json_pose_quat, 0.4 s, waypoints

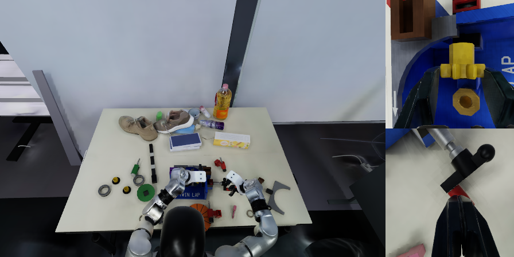R 351 -203 51, 28 46 -85, 83 -56 -3, 0. L 370 -34 80, 33 -49 -81, -94 -6 -34, 39. Camera -84 -17 987, 66 2 -75, 7 -100 3
{"right": {"position": [0.351, -0.203, 0.051], "rotation": [0.143, -0.850, -0.447, -0.238], "gripper": 0.000}, "left": {"position": [0.370, -0.034, 0.080], "rotation": [0.053, 0.662, -0.683, 0.304], "gripper": 0.039}}

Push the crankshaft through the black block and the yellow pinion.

{"right": {"position": [0.350, -0.206, 0.034], "rotation": [0.132, -0.853, -0.445, -0.239]}, "left": {"rotation": [0.068, 0.667, -0.680, 0.295], "gripper": 0.000}}
